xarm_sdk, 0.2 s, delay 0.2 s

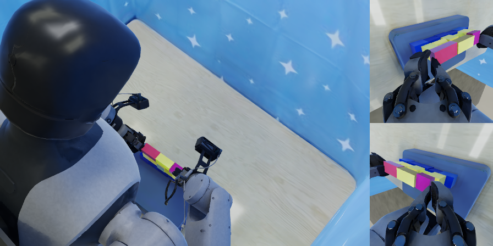R 268 -69 124, 23 59 -77, 28 -80 -53, 0. L 250 81 120, 27 -55 -79, -6 -83 55, 0. Camera -100 -433 1369, 35 33 -88, 69 -72 0
right.set_servo_cartesian([267.7, -68.5, 123.5, -145.6, -20.3, 5.9])
right.set_gripper_position(0)
left.set_servo_cartesian([249.9, 81.2, 120.0, 145.0, -15.2, 6.0])
left.set_gripper_position(0)

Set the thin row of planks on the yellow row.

right.set_servo_cartesian([280.2, -82.0, 141.5, -145.9, -21.6, 5.6])
left.set_servo_cartesian([260.3, 97.6, 138.8, 145.4, -16.6, 5.9])
